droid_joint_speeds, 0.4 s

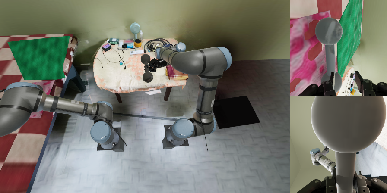R joints -82 -122 -93 -131 168 -74, 496 -48 678, -33 94 -5, 0 -6 -100, 32. L joints 3 -139 -53 -112 33 31, 321 975 675, 85 -26 -45, 46 -2 89, 45. Camera -199 -15 1469, 48 -2 -88, -5 -100 -1

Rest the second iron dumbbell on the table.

[0.07, -0.12, 0.14, -0.01, 0.00, 0.01, 1.00, 0.00, 0.00, 0.00, 0.00, 0.00, 0.00, 0.50]
